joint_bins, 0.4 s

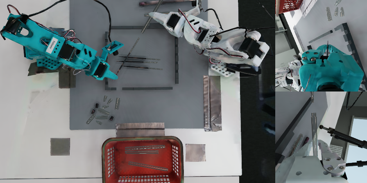R joints 30 -33 91 -35 3, 99 -36 71, 43 82 -38, 17 34 93, 8. L joints 30 -71 83 29 -3, -75 53 66, -30 -68 -67, 33 58 -74, 2. Camera -117 -19 865, 1 2 -100, 5 -100 -2

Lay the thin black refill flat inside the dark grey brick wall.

128 128 128 128 127 0 128 178 90 150 102 0
